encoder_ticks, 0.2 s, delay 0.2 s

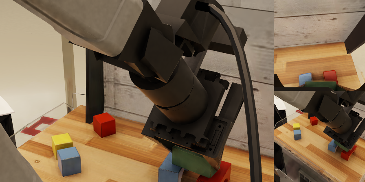R joints -15 69 30 -6 -5 -6, 287 -65 49, 70 -9 -71, -12 -99 1, 57. Camera -205 -241 390, 80 43 -42, 48 -88 0
1878,2836,2391,1976,1987,1982,57

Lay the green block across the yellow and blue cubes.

1958,2700,2390,1937,2090,2072,16
